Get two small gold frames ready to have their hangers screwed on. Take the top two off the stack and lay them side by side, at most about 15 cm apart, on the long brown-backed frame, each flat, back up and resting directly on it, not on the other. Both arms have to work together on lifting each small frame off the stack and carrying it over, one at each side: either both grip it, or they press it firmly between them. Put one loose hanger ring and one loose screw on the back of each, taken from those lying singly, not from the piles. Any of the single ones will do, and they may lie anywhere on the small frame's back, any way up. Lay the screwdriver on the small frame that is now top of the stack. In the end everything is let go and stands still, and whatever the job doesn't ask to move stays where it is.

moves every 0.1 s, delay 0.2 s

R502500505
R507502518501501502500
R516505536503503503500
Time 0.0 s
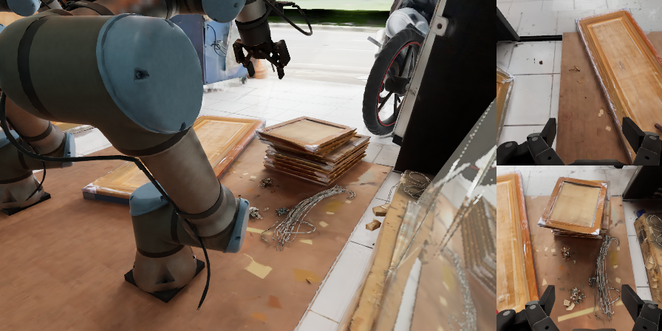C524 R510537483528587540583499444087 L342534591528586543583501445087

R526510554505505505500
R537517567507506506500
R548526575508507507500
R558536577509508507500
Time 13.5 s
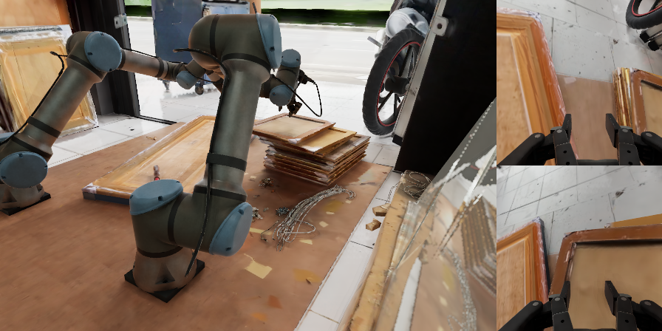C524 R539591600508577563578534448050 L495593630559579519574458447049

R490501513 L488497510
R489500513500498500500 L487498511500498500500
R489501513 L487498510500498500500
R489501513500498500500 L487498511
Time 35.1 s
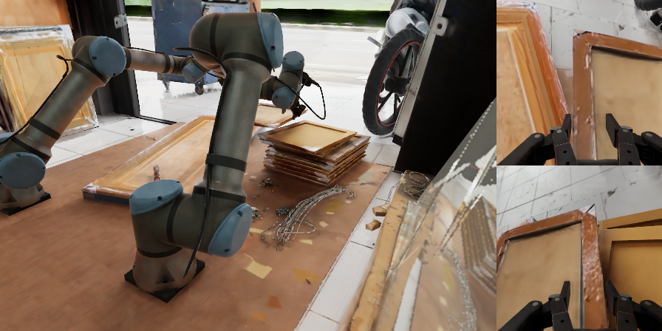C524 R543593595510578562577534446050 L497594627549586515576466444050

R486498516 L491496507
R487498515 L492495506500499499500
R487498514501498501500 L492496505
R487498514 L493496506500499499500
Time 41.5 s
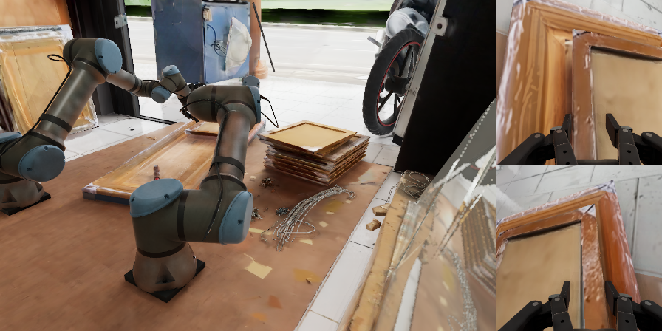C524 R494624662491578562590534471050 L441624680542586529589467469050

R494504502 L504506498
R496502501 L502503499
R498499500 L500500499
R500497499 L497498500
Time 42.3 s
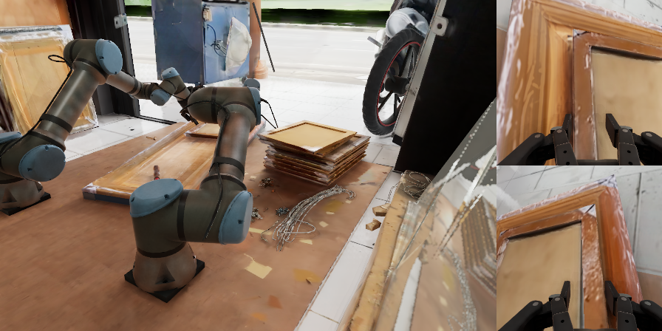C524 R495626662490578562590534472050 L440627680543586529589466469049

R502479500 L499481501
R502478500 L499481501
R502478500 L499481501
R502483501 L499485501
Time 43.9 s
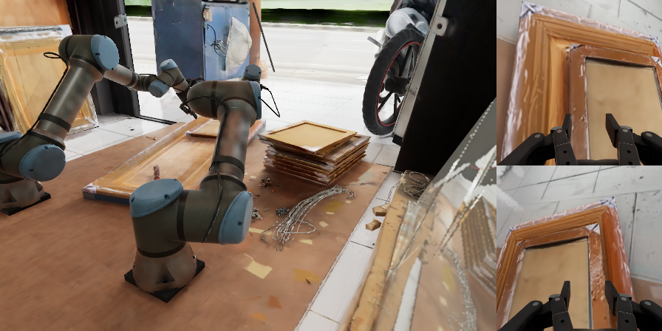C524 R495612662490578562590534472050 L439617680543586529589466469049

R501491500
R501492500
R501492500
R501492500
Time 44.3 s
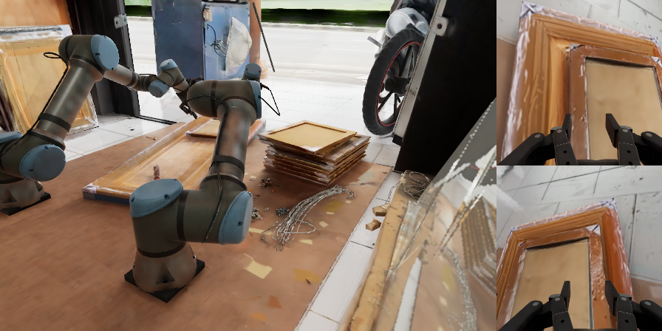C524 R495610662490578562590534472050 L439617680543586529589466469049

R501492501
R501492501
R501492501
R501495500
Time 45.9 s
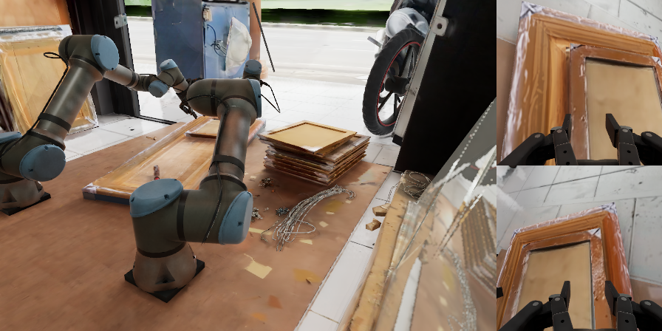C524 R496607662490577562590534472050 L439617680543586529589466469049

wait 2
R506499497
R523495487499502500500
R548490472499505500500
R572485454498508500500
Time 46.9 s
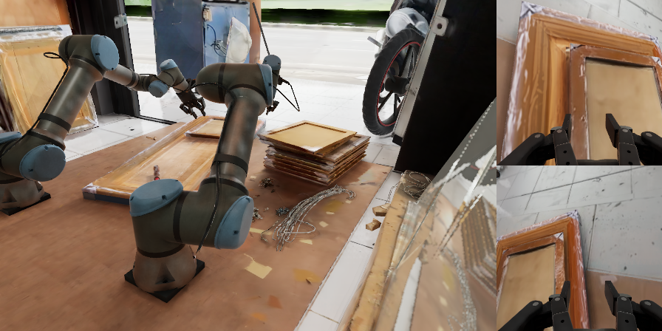C524 R523601643496579561586534462050 L439617680543586529589466469049

R589483375496514503500
R576487369496514502500
R562490368496513502500
R546494374497512502500
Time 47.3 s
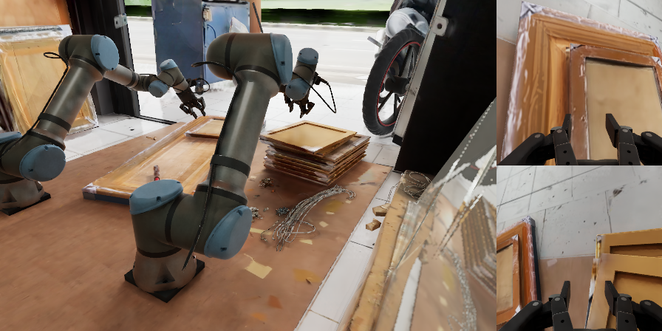C524 R559593594504583556576534445050 L439617680543586529589466469049

R532497386498511503500
R521501404498509503500
R512502427498507502500
R506502455499504501500
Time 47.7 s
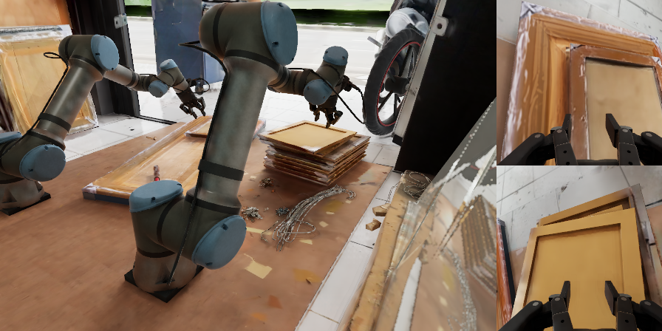C524 R572592551509585552566534433050 L439617680543586529589466469049

R502501480
R501500495
hold
hold
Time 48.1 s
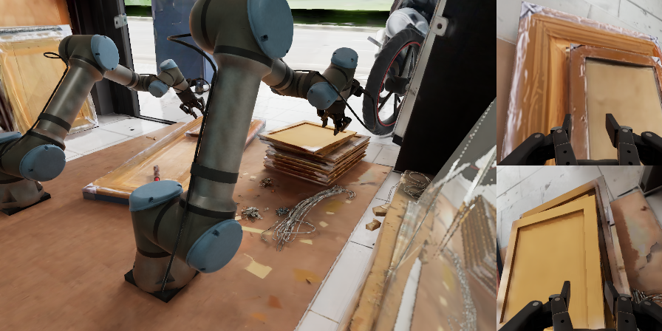C524 R573592540510585551563534431050 L439617680543586529589466469049

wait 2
L513497493501501499500
L549490475501505499500
L597480445502512499500
L638471412502518500500
L596482433502513500500
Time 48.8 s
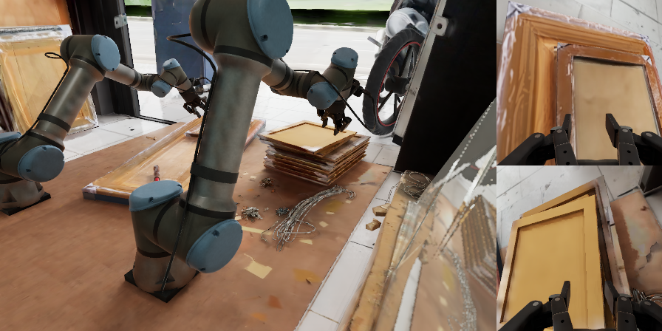C524 R573592539510585551563534431050 L454613672546585528586466463049

L604479414502515499500
L615475386502517499500
L603476398501515499500
L587479393501514499500
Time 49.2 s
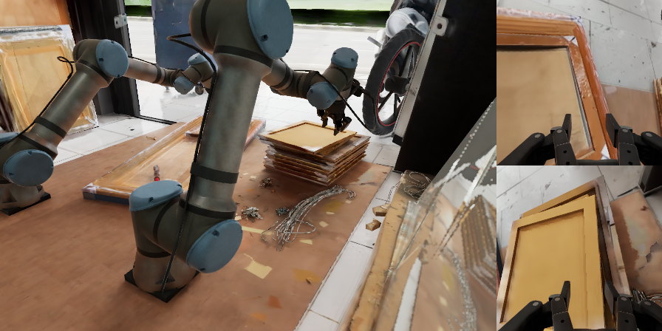C524 R573592539510585551563534431050 L497603637552583520576466444049

L579479386501515499500
L570481398501513499500
L546488422501509500500
L528494448501506500500
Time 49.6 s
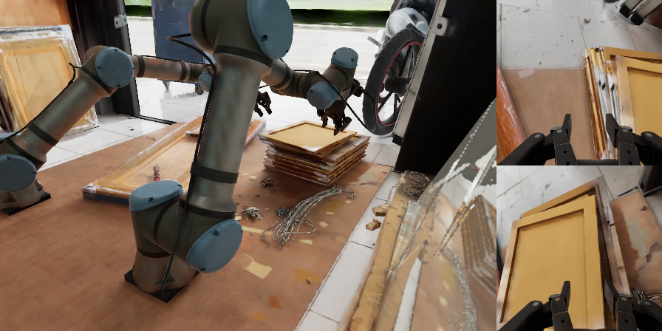C524 R573592539510585551563534431050 L523594601556582512565466432049

L523495455500505500500
L505502489
L500504499
L500504500
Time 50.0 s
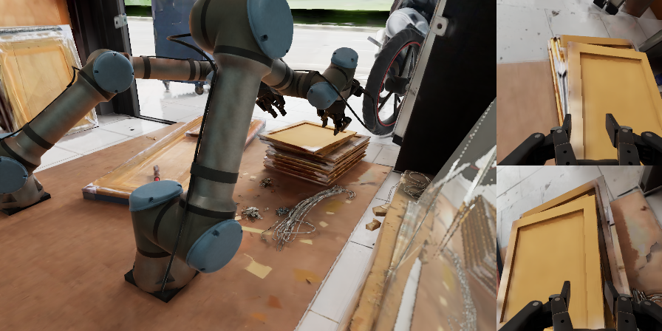C524 R573592539510585551563534431050 L533591583557581509560466428049

L500504499
L500504499
L500503500
L500502500
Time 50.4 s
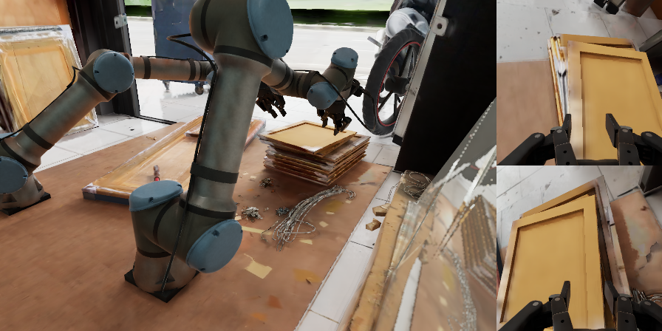C524 R573592539510585551563534431050 L533591583557582509560466428049

hold
hold
hold
R503504504 L502504502
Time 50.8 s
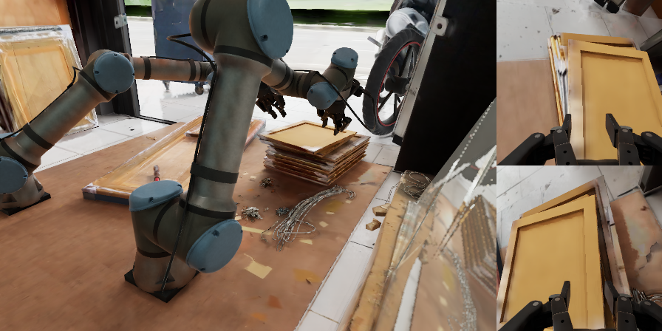C524 R573592539510585551563534431050 L533592583557582509560466428049

R507507508 L504508504
R510508511 L506511506
R510507511 L506511507
R510507511 L506511508
R507505508 L504508506
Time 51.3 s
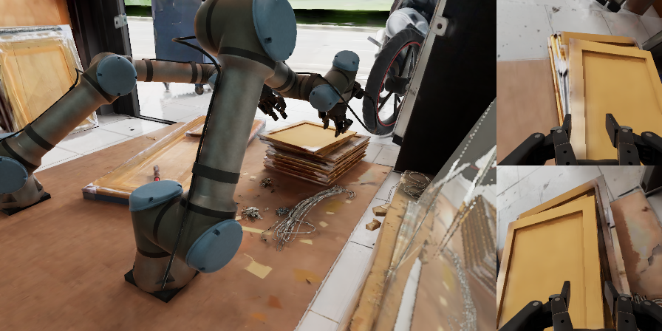C524 R576595542510585551563534431050 L535595584557582509560466428049

R507505508500499500500 L504507505501499500500
R507506509 L504508504
R509508511 L505510505
R509509510 L505510504
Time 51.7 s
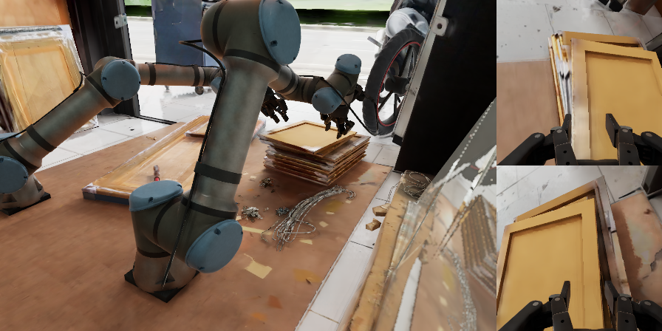C524 R578598545509585551564534431050 L536599586557582510561466428049

R507506508 L504507503
R506507506 L503507503
R504508505 L503507503
R504509505 L503509503
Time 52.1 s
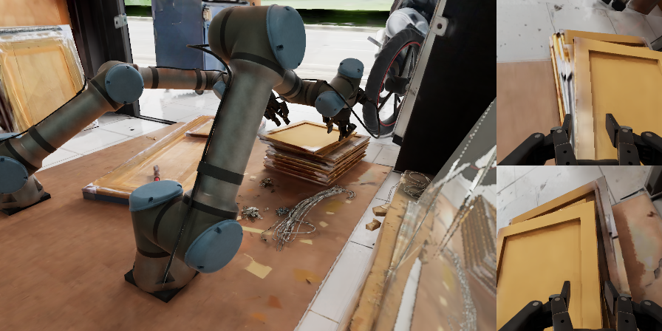C524 R581601548509586551564534431050 L538602587557582510561466428049

R503508504 L503508502
R500503505 L504505499
R497501506 L505501497
R495498506 L505499496
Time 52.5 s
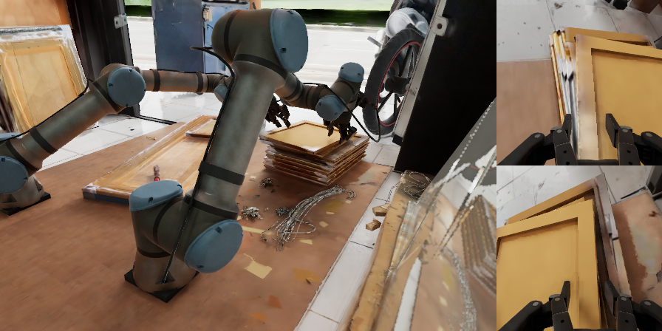C524 R582604549509586551564534431050 L539604588557582510561466428049

R496498505 L504500496
R497499504 L503500496
R497498503 L503500496
R497497503 L503499496
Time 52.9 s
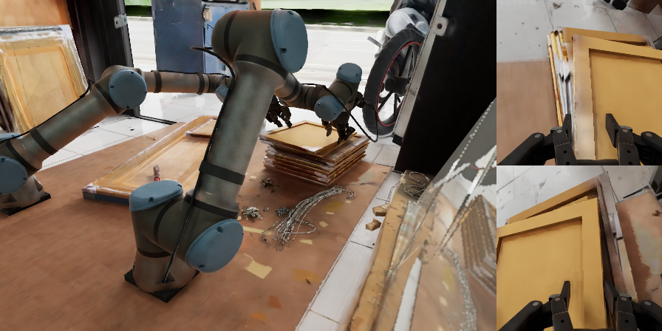C524 R581604550509586551564534431050 L540604587557582510561466428049

R497496503 L503498496
R497493503 L502495495
R497489503 L502491495
R498484504 L502486495
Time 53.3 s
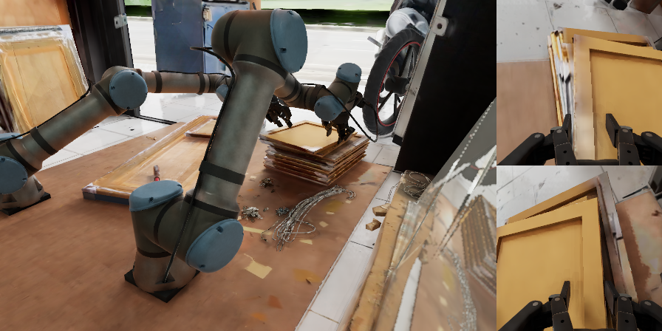C524 R581604550509586550564534431050 L540604587556582510561467428050

R498480504 L503480496
R498480504 L502479496
R497486503 L502484495
R497492503 L502491495
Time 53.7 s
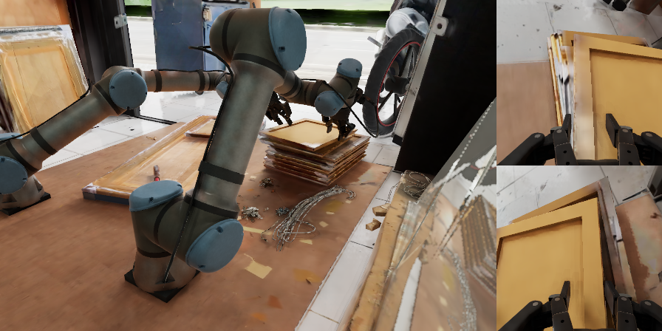C524 R581600550509586550564534431050 L540601587556582510561467428050

R498495503 L503494496
R498496503 L503495496
R497496503 L502496495
R497497503 L502499495
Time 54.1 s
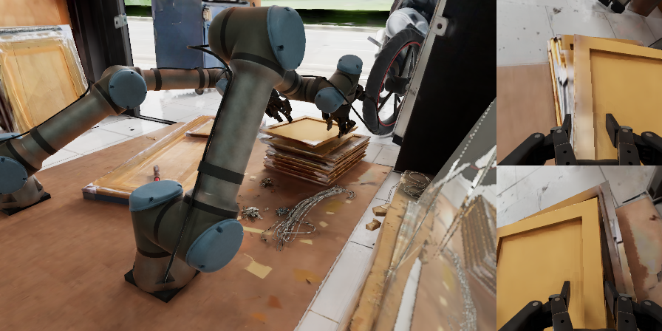C524 R581598550510586551564534431050 L540598588556582510561467428050

R497497503 L502499495
R498497503 L502496495
R497497503 L502496495
R497497503 L502497495
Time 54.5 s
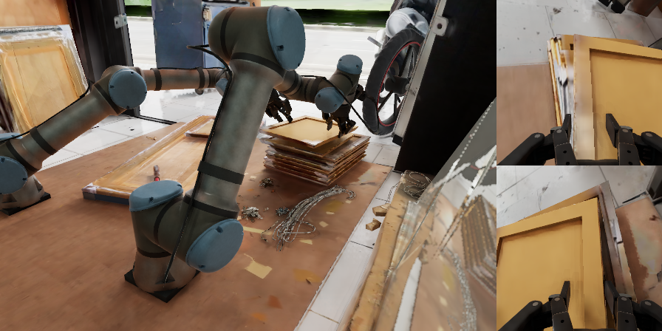C524 R581598550510586551564534431050 L540599587556582510561467428050

R497497503 L503495496
R498497503 L503495496
R498497503 L502495496
R497497503 L502499495
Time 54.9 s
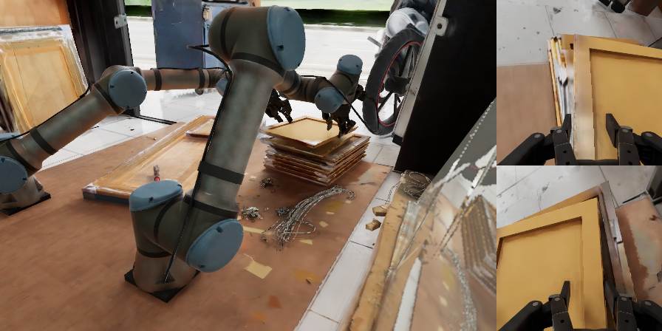C524 R581598550510586551564534431050 L540598588556582510561467428050

R497497503 L502499495
R497497503 L502496495
R497497503 L502497495
R497497503 L502497495
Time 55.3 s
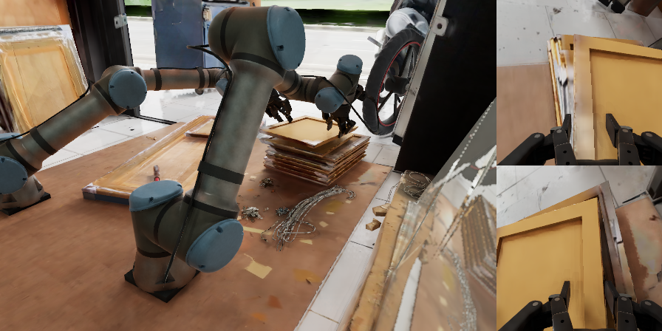C524 R581598550510586551564534431050 L540599587556582510561467428050

R498497503 L503495496
R498497503 L502495496
R492496504501498500500 L496496496500500499500
R487496506 L490498496499499499500
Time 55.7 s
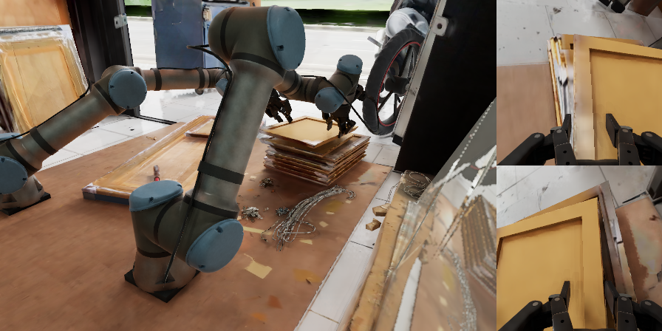C524 R581598550510586551564534431050 L540598587556582510561467428050

R482496507501497500500 L486496497
R482496507 L486493498500498499500
R482497506500497500500 L486494496
R483497507 L487494497
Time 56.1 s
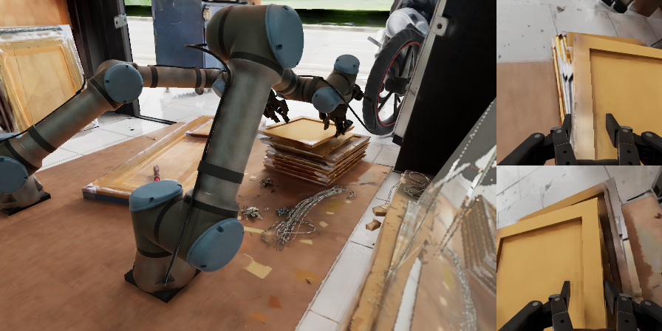C524 R577598551509586551565534432050 L536599588556582511563466430050

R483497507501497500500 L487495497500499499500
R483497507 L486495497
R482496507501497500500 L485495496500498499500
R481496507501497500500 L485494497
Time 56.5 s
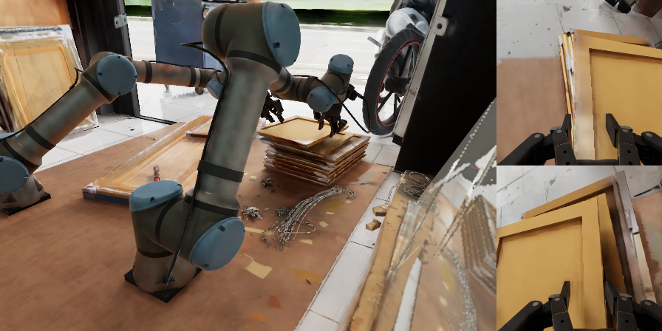C524 R572598553508586551566534433050 L530599588556582512564467431050

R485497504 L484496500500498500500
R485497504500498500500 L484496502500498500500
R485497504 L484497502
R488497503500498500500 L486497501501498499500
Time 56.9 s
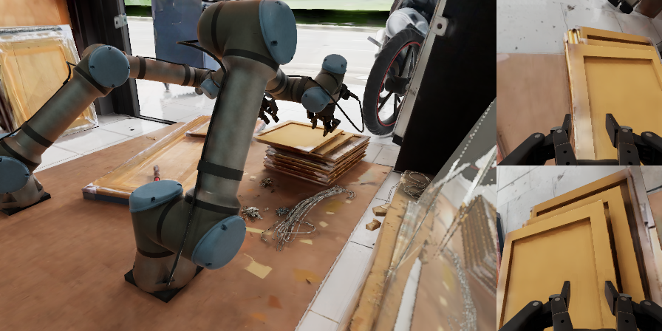C524 R566598555506585552568534436050 L525599587556582513565466432049

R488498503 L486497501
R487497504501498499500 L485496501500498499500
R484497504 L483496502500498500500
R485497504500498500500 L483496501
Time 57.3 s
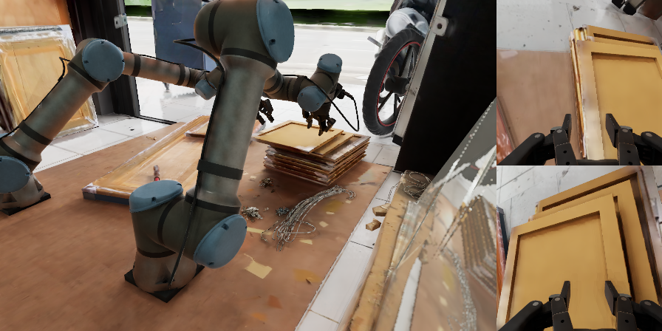C524 R561598556505586552570534437050 L519599588556582514567466434049

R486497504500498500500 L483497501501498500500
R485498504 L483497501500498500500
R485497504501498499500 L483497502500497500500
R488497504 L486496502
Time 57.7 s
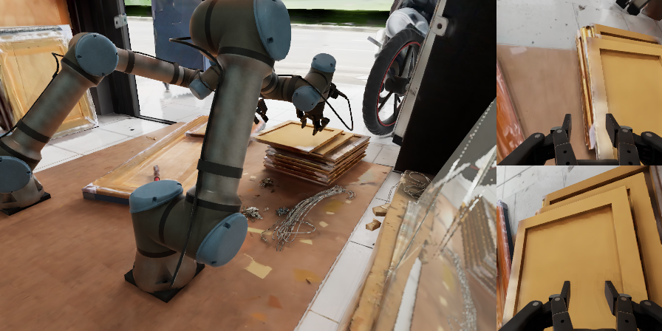C524 R556598557503586552571534439050 L513599588555582515568466435049

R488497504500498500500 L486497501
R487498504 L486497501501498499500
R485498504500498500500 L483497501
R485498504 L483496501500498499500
